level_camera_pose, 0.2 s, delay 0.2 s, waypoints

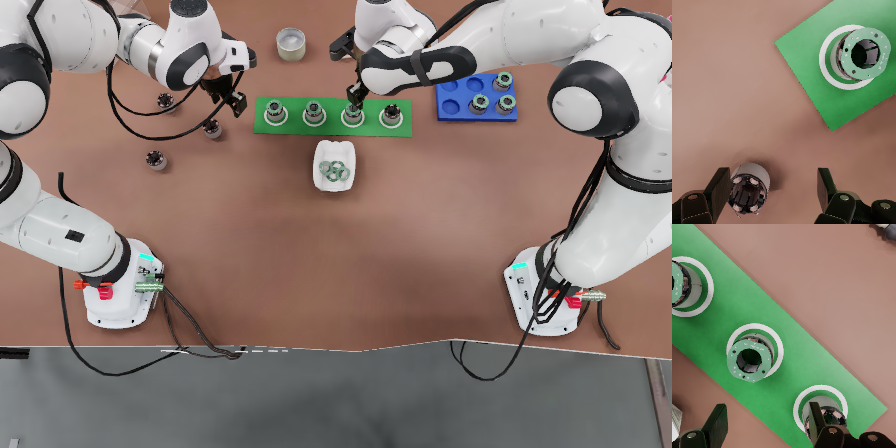R 96 1033 682, 0 100 1, 72 0 69, 63. L -276 1042 659, -1 100 1, 82 1 -57, 64. Camera 1142, 1 95 31, 100 -1 0
R524758421500600501572500569063 L431761415499600501582501443064

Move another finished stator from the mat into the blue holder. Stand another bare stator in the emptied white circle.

R516765422500600500576500566064 L417765410501600500583499444064
